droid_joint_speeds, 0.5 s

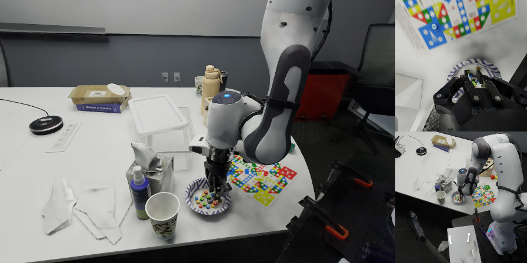R joints 3 49 5 -127 -40 175 -24, 454 128 27, -1 1 -100, -94 35 1, 31. Camera 167 515 590, 58 -59 -56, -70 -72 4

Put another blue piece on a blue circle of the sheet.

[0.04, -0.01, -0.03, 0.00, -0.01, 0.01, 0.03, 1.00]
